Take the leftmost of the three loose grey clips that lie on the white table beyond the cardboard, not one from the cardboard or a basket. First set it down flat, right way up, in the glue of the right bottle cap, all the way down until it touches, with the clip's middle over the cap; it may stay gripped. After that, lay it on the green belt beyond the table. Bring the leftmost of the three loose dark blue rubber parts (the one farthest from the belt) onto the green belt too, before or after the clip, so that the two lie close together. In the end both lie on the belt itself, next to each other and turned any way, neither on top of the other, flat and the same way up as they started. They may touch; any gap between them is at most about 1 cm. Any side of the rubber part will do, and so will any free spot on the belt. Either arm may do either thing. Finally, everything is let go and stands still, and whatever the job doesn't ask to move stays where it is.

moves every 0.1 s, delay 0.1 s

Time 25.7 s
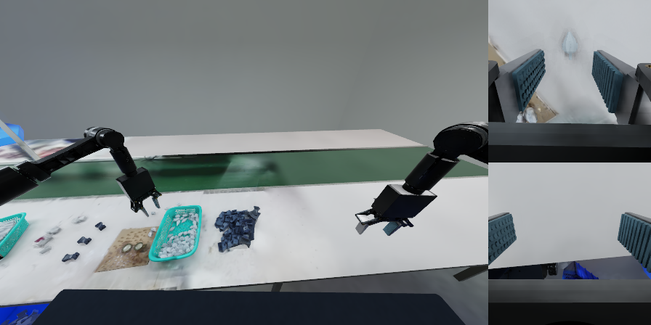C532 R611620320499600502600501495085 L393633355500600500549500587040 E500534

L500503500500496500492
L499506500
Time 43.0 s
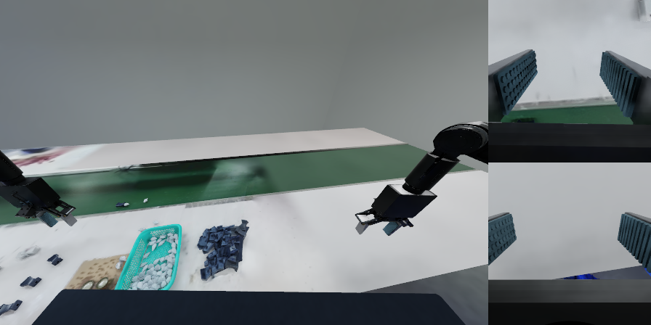C532 R611618317499600502600501495085 L323619323495600501401495490058 E500534

L494508442500496499500
L500509445500496499500
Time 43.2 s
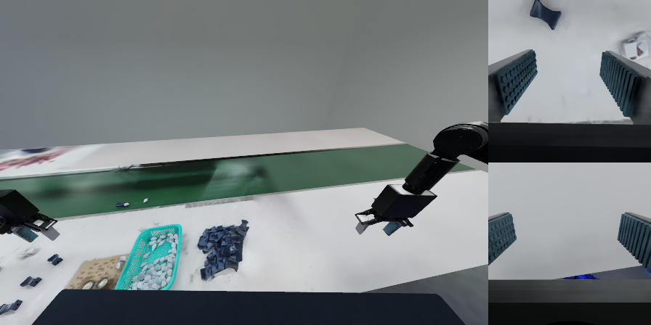C532 R611618317499600502600501495085 L321620310496600500401496488058 E500534

L505510450500496499500
L509511455500496498500
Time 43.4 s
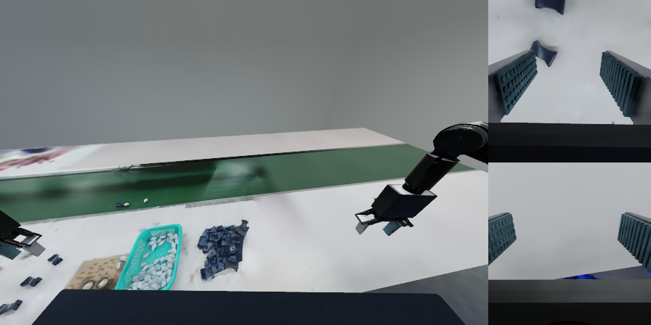C532 R611618317499600502600501495085 L322622299497600500401497485058 E500534

L511511460500497498500
L513511466500497499500
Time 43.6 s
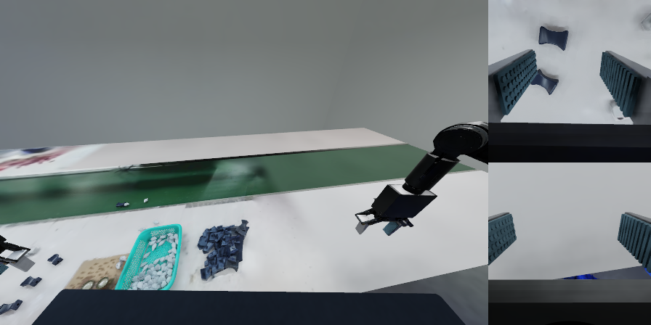C532 R611618317499600502600501495085 L325624290498600500401498483058 E500534

L513509473
L511507480500498499500
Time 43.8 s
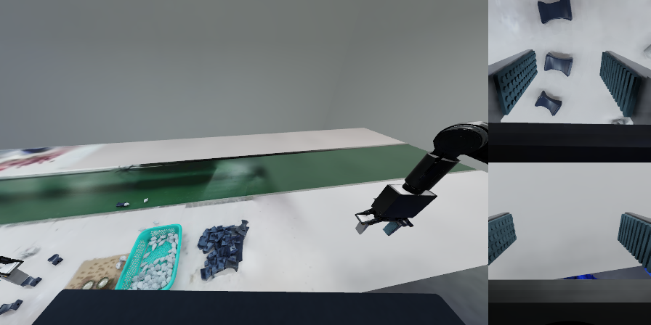C532 R611618317499600502600501495085 L327626284498600500402498482058 E500534

L509506486
L505503492
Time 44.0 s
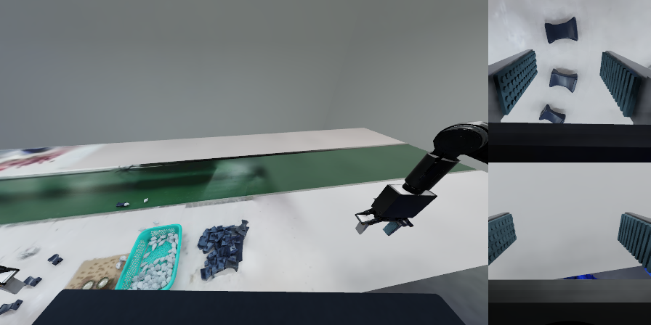C532 R611618317499600502600501495085 L329628281499600500402499480058 E500534

L502501497
hold
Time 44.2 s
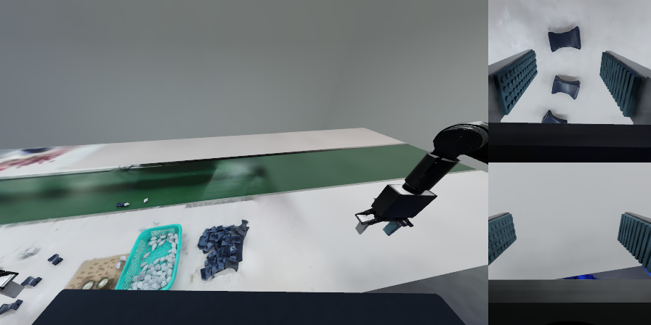C532 R611618317499600502600501495085 L330628280499600500402499480058 E500534

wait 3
L501503498500497499493
L502505495500495499493
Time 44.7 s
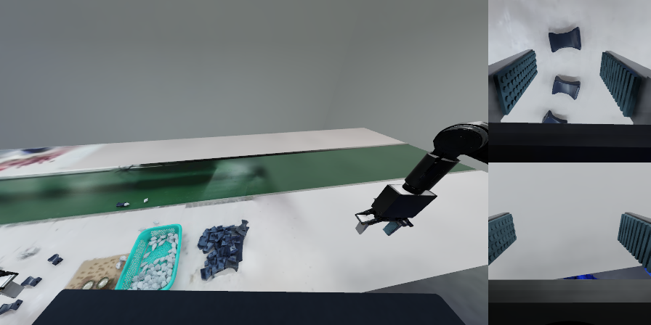C532 R611618317499600502600501495085 L330628280499600500402499479057 E500534

L504508493500492500494
L504510492500490500500
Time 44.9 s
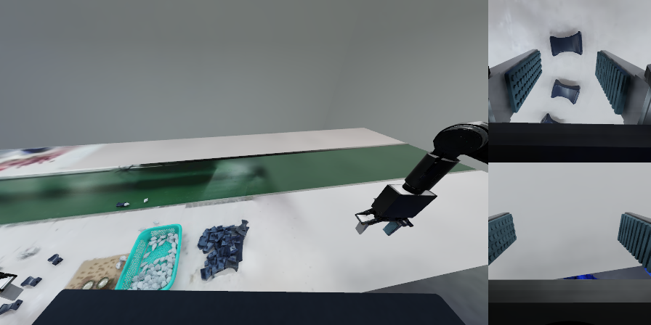C532 R611618317499600502600501495085 L331630279499600500404499472049 E500534

L503511493500493500500
L502511496500496500500
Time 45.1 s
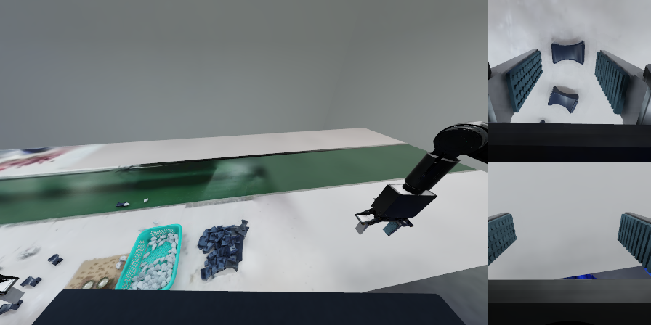C532 R611618317499600502600501495085 L331632277499600500406499467049 E500534

L501507498
L500506499
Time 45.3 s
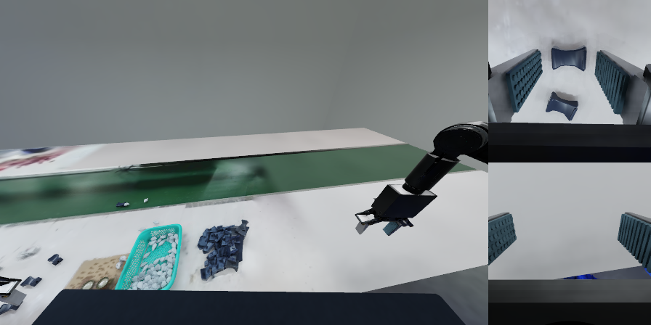C532 R611618317499600502600501495085 L331634277500600500406500466049 E500534

L500508500
L500505499
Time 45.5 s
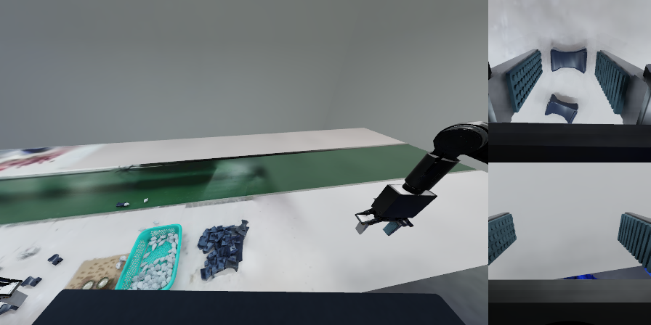C532 R611618317499600502600501495085 L331635277500600500406500466049 E500534

L500502499
L500502500
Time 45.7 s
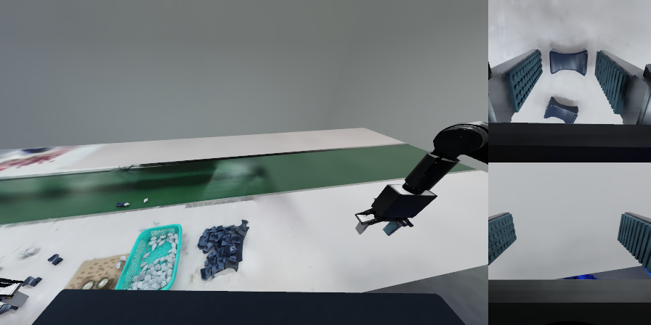C532 R611618317499600502600501495085 L331636277500600500406500466049 E500534

L500501500500500500475
L500500500500500500475
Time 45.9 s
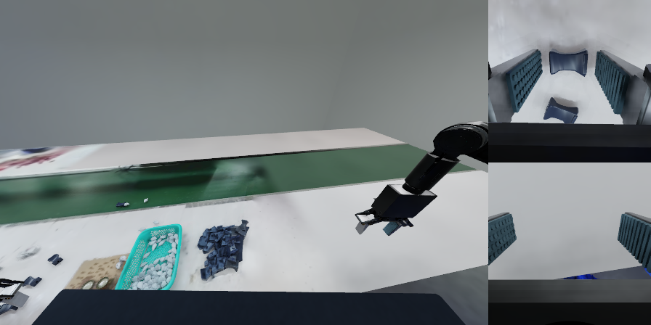C532 R611618317499600502600501495085 L331636277500600500406500466040 E500534

L500500500500500500484
hold
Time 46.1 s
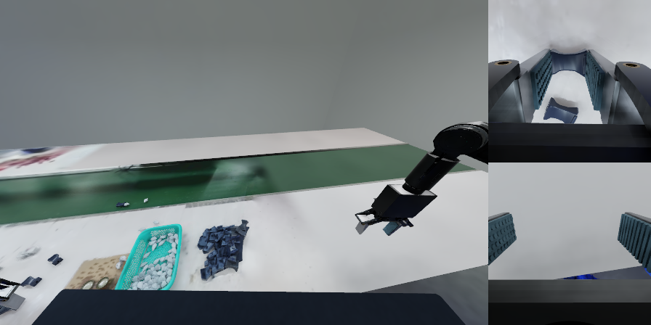C532 R611618317499600502600501495085 L331636277500600500406500466028 E500534

hold
hold
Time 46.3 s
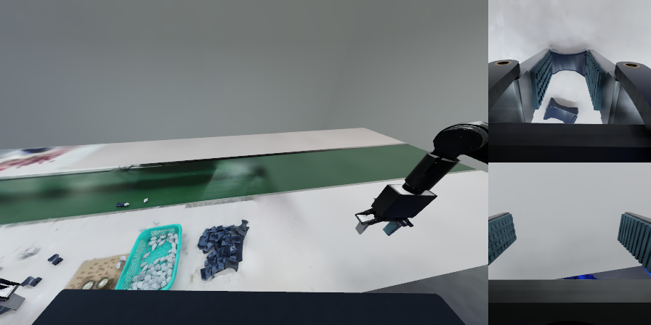C532 R611618317499600502600501495085 L331636277500600500406500466029 E500534

L500495500500500500506
L500489500
L500486501
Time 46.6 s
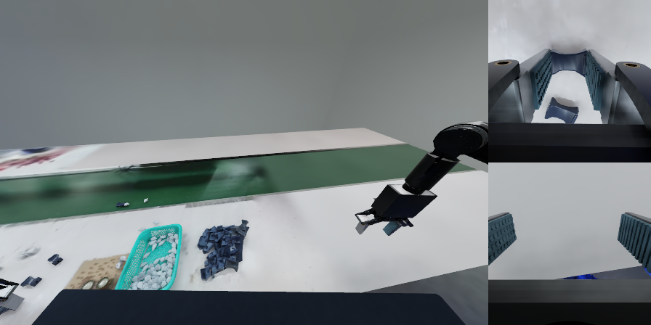C532 R611618317499600502600501495085 L332634276500600500406500465029 E500534

L500486501
L500486501
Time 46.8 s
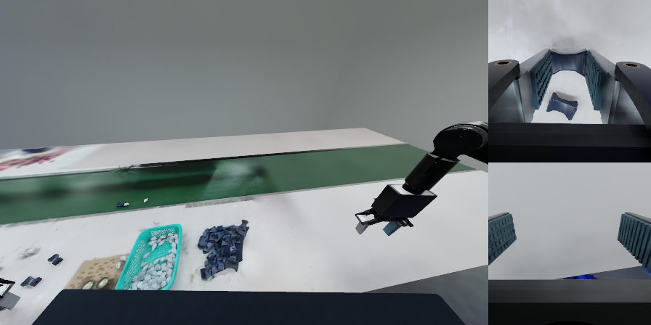C532 R611618317499600502600501495085 L332631276500600500406500465029 E500534

L500489500
L500495500
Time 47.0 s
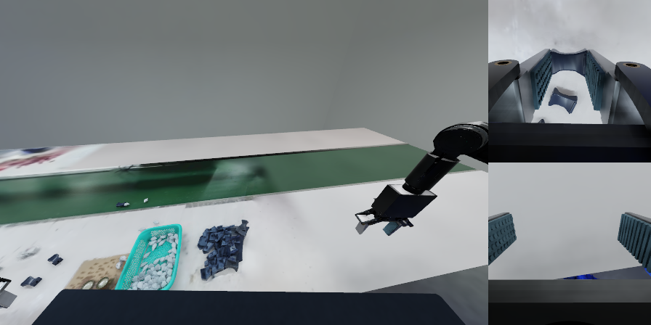C532 R611618317499600502600501495085 L332629276500600500406500465029 E500534

hold
hold
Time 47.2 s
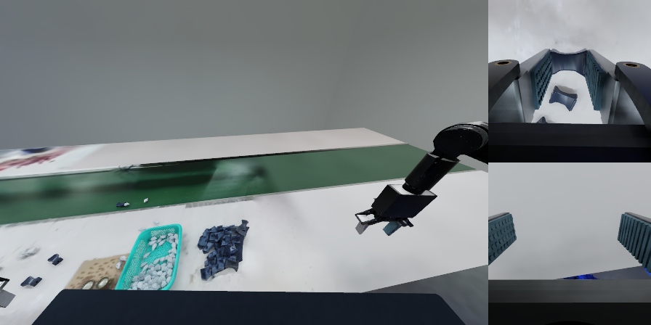C532 R611618317499600502600501495085 L332628276500600500406500465029 E500534

hold
L499500502
L496498506500504501500
